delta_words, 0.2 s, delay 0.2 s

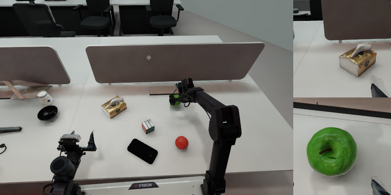R 218 723 628, -8 84 54, 99 0 16, 88. L -305 647 343, 2 4 100, 100 2 -2, 88. Camera 820, 0 74 67, 100 -1 0

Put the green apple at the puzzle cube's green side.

R left 10 down 30 away 24 tipaway 0
